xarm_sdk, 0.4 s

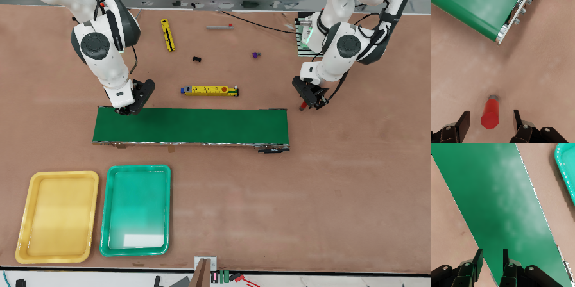R 436 -277 162, -1 0 -100, 90 -43 -1, 30. L 349 407 72, -1 -1 -100, -85 -52 1, 60. Camera 865 19 1036, -32 1 -95, -1 100 1
right.set_servo_cartesian([435.9, -277.2, 161.7, -179.6, -0.1, 64.7])
right.set_gripper_position(285)
left.set_servo_cartesian([349.5, 406.9, 72.4, 179.2, 0.1, -58.5])
left.set_gripper_position(576)

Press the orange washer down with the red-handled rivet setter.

right.set_servo_cartesian([436.2, -277.2, 161.8, -179.7, -0.2, 64.7])
left.set_servo_cartesian([350.2, 408.4, 57.0, 179.8, -0.2, -59.6])
left.set_gripper_position(577)
